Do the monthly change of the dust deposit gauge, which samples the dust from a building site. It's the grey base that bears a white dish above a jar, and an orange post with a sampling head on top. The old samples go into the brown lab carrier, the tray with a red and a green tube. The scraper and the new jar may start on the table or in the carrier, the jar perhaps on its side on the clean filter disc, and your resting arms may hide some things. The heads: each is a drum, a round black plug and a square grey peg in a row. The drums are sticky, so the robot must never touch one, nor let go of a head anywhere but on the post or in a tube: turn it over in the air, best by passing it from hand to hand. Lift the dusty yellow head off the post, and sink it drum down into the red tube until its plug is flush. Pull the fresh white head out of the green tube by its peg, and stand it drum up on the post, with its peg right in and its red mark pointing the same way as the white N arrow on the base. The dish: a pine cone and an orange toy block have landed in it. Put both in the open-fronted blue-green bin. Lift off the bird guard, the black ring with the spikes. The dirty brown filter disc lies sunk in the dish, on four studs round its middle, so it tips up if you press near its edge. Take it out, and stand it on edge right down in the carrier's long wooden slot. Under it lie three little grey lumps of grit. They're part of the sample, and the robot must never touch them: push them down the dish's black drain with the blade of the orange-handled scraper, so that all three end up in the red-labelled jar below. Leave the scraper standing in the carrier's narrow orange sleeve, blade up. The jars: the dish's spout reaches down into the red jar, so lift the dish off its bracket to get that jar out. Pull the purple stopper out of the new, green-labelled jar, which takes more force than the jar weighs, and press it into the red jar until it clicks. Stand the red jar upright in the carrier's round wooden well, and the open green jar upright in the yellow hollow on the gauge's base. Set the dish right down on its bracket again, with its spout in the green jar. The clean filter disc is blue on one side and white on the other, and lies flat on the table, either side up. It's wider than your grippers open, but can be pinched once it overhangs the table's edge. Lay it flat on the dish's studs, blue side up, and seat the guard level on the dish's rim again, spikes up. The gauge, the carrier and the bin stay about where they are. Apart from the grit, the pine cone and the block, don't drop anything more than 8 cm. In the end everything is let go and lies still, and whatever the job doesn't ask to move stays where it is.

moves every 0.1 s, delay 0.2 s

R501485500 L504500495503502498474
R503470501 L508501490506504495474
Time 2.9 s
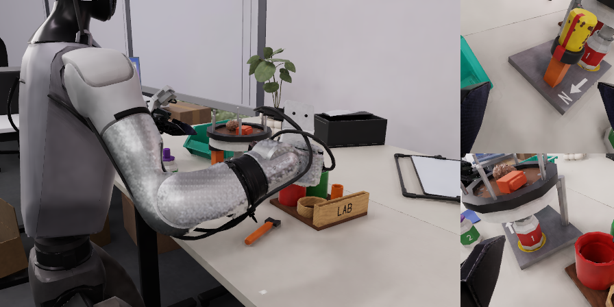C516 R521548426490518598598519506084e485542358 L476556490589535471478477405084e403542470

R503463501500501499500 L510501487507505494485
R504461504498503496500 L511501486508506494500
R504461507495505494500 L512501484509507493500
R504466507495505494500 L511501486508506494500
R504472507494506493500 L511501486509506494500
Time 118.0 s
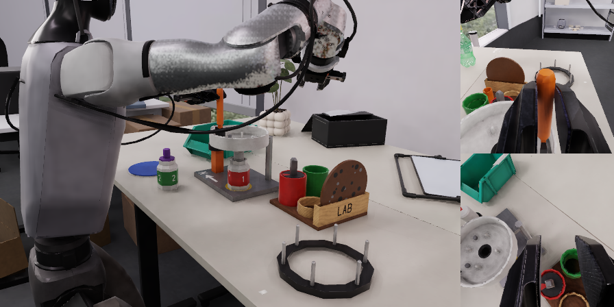C516 R538520441505558582597515483026e506501373 L495526444564513424424499435012e421525485

L500513501
L501509501e499508497
L503506503e501507498
L505505505
L510504510
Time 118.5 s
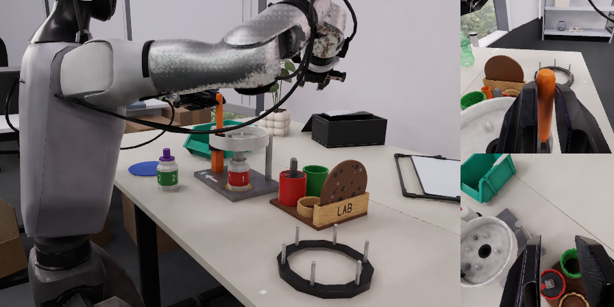C516 R538520441505558582597515483026e506501373 L496529443564512424424499435012e421527484

L513503511
L515505512
L515507512
L515507512
L515507512
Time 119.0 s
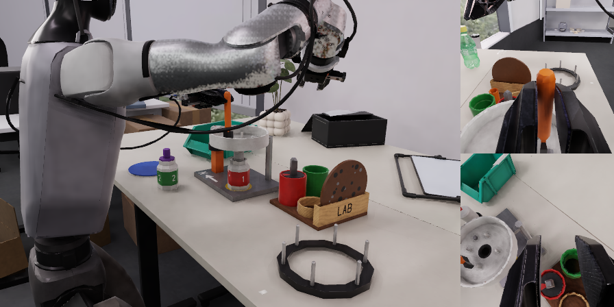C516 R538520441505558582597515483026e506501373 L501528448565511424424500435012e425527484

L509498509501498502490
L503488505501497502490
L498490507499491502490
L497493509496484501490
L496498512495479502490
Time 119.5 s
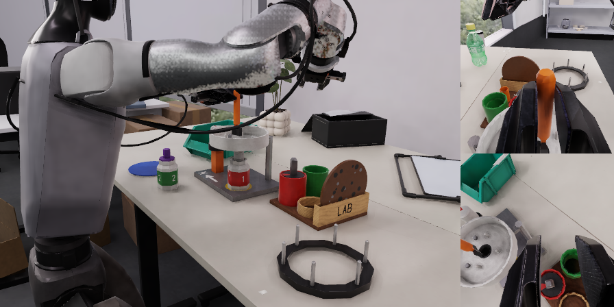C516 R538520441505558582597515483026e506501373 L504526451569513429429499430012e426526484

L496497512496478502490
L495496513496477501490
L495497514495477501490
L495497514495477501490
L496496514496477501490
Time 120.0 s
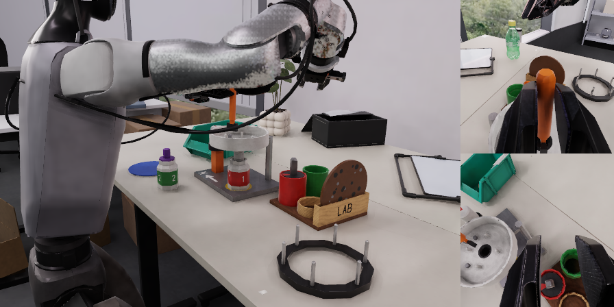C516 R538520441505558582597515483026e506501373 L502526456587512452453492412012e418526484

L496497513496478501490e490507496
L496499512497481501490e493508496
L496500511497484501490
L496501511498485502490
L496502510497485502490
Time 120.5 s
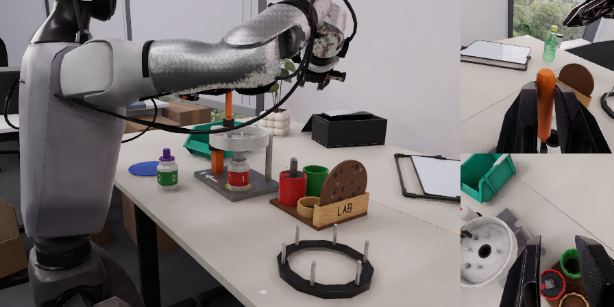C516 R538520441505558582597515483026e506501373 L501524462598512482483487402012e414528483

L496503510497485502490
L497504507497489502490
L498504505499494502490
L499505502
L499504502
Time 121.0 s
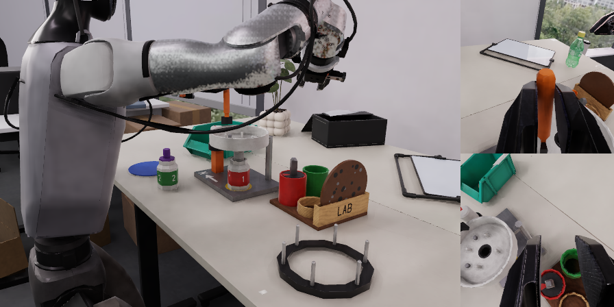C516 R538520441505558582597515483026e506501373 L500524464599513496499483401012e414529482

L499504501
L499504501
L500503501
L500502501
L500502501
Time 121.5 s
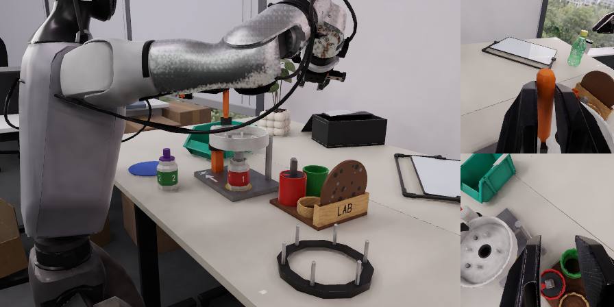C516 R538520441505558582597515483026e506501373 L499524465599514497499483401012e414530482

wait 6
L500502501499492499490
L500503502499483499490
L500505500499483498490
L500509499500487499490
L499514500501493500490
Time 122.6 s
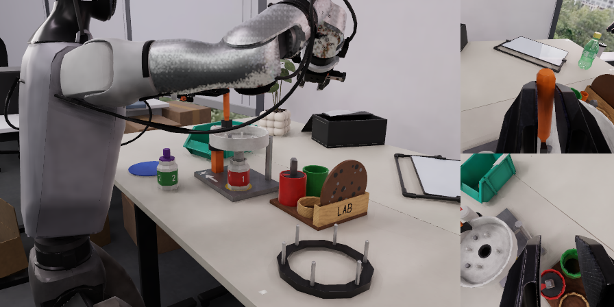C516 R538520441505558582597515483026e506501373 L500526465599513511513482403012e415533481

L500515499
L499510499
L501503499
hold
hold
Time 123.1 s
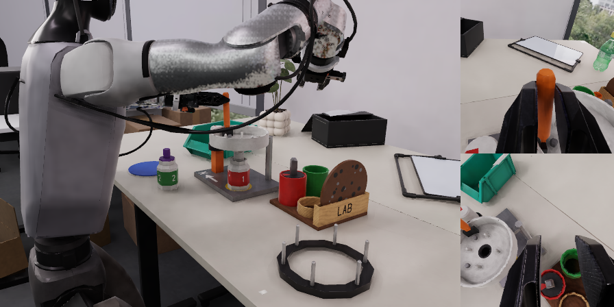C516 R538520441505558582597515483026e506501373 L500531466598513518520483403012e417537479

L502500496
L503500493
L506500489
L507500486
L508500484
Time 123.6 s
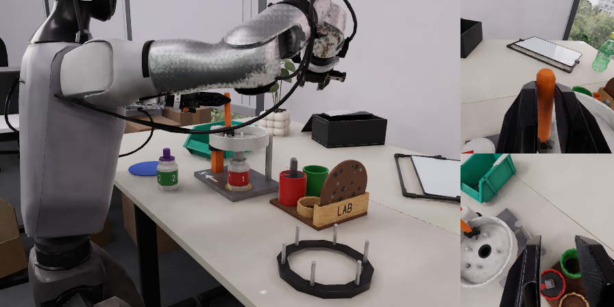C516 R538520441505558582597515483026e506501373 L501531464598513518520483403012e419538478

L508501485
L509501485
L509501485
L505491490
L501481496
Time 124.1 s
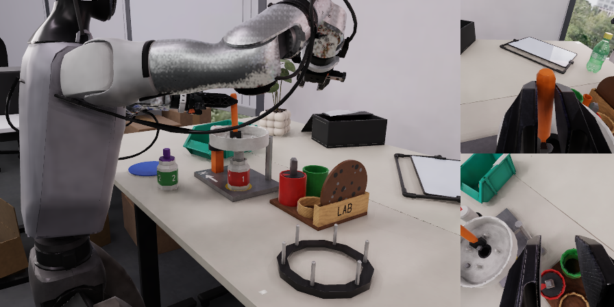C516 R538520441505558582597515483026e506501373 L505530458598513517519483403012e426540477

L497484495501508501490
L495491492502515500490
L493497489503520499490
L494496486502522498490
L494494486502523497490
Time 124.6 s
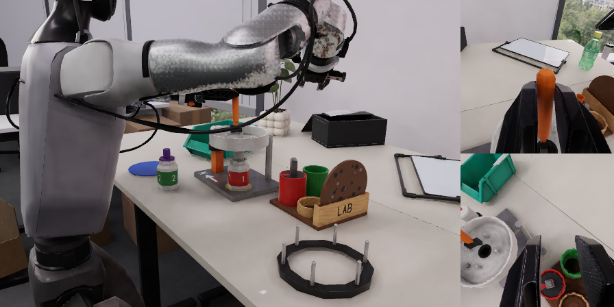C516 R538520441505558582597515483026e506501373 L503527455599514502504488401012e425536480

L494493487502523497490
L493494489503522497490
L493494489503522497490
L493495490503522497490
L494495491503522497490
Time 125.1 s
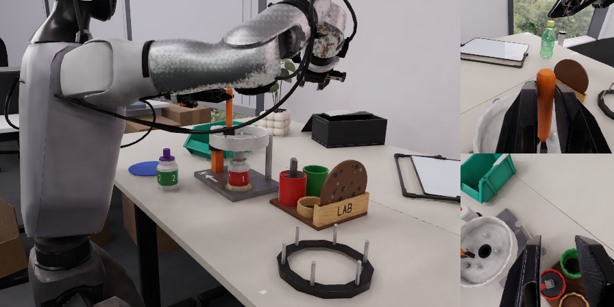C516 R538520441505558582597515483026e506501373 L500527450595513472473491404012e418531482

L494495491503521497490
L493495491504521497490
L493495491504522497490
L493496492504522498490
L495502495503515499490
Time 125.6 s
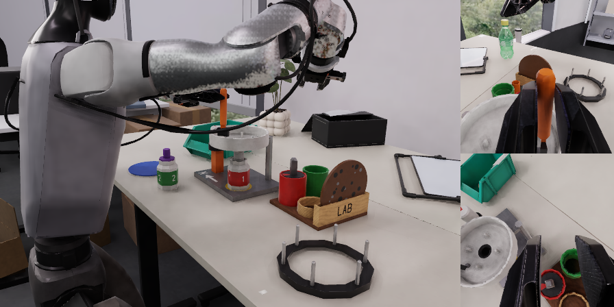C516 R538520441505558582597515483026e506501373 L497526446581512443443496418012e417528483

L497506498501508499490
L499505499
L500504499
L500505499
L500506500
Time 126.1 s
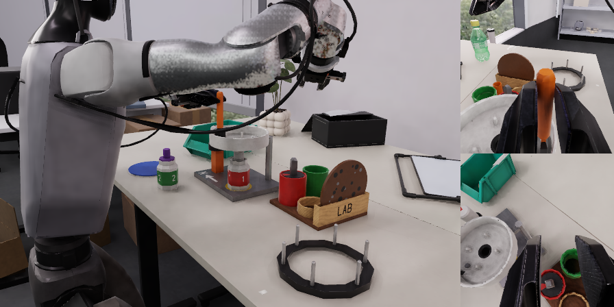C516 R538520441505558582597515483026e506501373 L496528444573513433432498426012e418528484

L500505500
hold
hold
hold
hold
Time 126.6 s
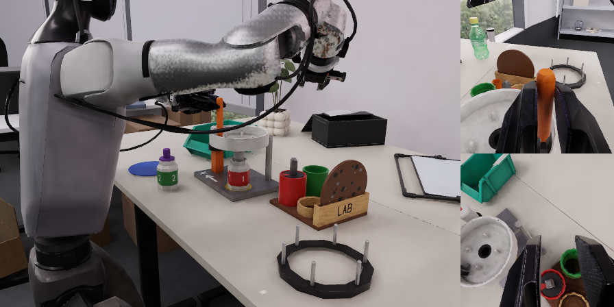C516 R538520441505558582597515483026e506501373 L496530444573513433432499427012e418529483

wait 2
L503498501501500500490
L505498503
L510499506
L512501509
L514501511
L514502511
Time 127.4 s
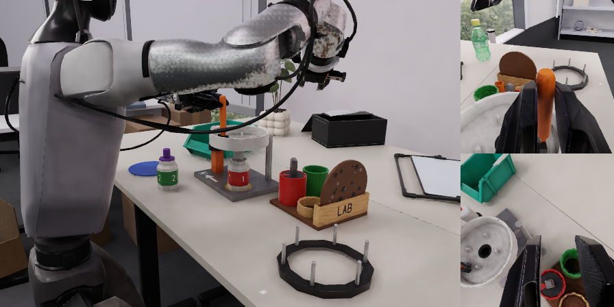C516 R538520441505558582597515483026e506501373 L499529446573512432432499427012e420529483

L514501511
L514501511
L509491507
L503481503
L497471499
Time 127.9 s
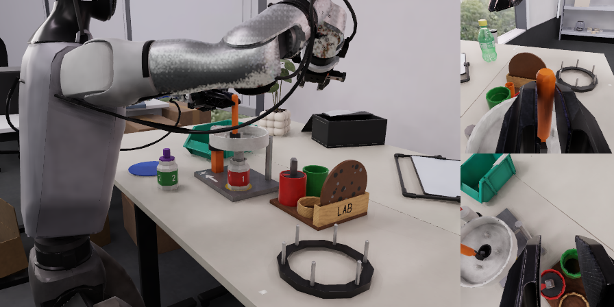C516 R538520441505558582597515483026e506501373 L504529450573513433432499427012e425529484

L494463496
L496473496
L497485498
L499494500
L500495500
